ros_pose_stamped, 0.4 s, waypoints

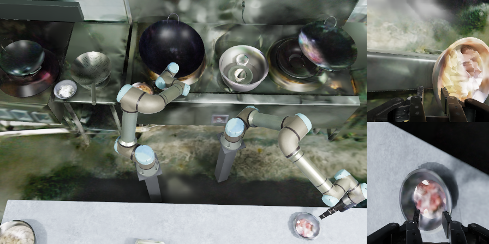R -681 -606 115, -10 58 -81, 15 -79 -59, 36. L 538 74 85, 20 38 -90, 19 89 42, 29. Camera -858 336 2160, 45 -15 -88, -32 -95 0
right_pose: {position: {x: -0.6814, y: -0.6056, z: 0.1149}, orientation: {x: -0.946, y: -0.086, z: 0.023, w: 0.311}}
right_gripper: {position: 0.0360}
left_pose: {position: {x: 0.5379, y: 0.0743, z: 0.0849}, orientation: {x: 0.116, y: 0.968, z: 0.205, w: 0.081}}
left_gripper: {position: 0.0292}

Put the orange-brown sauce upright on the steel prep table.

right_pose: {position: {x: -0.6814, y: -0.6056, z: 0.1146}, orientation: {x: -0.946, y: -0.086, z: 0.023, w: 0.312}}
right_gripper: {position: 0.0362}
left_pose: {position: {x: 0.5364, y: 0.0965, z: 0.0694}, orientation: {x: 0.106, y: 0.967, z: 0.219, w: 0.074}}
left_gripper: {position: 0.0291}
